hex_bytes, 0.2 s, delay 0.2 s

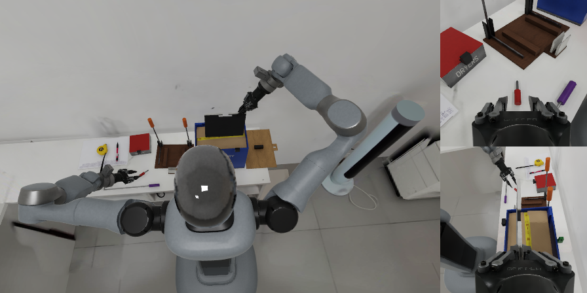R 82 885 678, -59 79 -19, -9 17 98, 8. L -486 1277 542, 48 75 46, 70 0 -71, 39. Camera 1323, 0 87 50, 100 0 0

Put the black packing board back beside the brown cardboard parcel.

84C8F380E7937E57C7FFF8008008008008008009F1
